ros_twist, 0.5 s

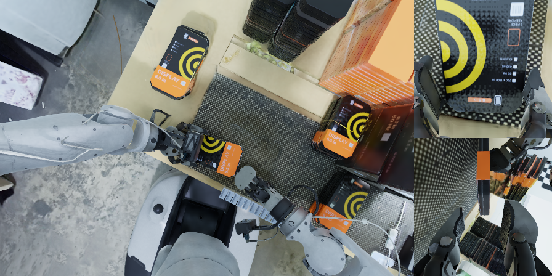R 262 -15 97, 38 81 -45, 1 48 88, 41. L 286 114 31, 4 -81 -58, -100 -2 -5, 90. Camera 337 107 708, -2 -1 -100, 30 -95 0

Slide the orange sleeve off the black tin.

right_twist: {linear: {x: 0.018, y: 0.032, z: -0.018}, angular: {x: 0.00, y: 0.00, z: 0.00}}
right_gripper: {position: 0.035}
left_twist: {linear: {x: 0.000, y: 0.000, z: 0.000}, angular: {x: 0.00, y: 0.00, z: 0.00}}
left_gripper: {position: 0.074}
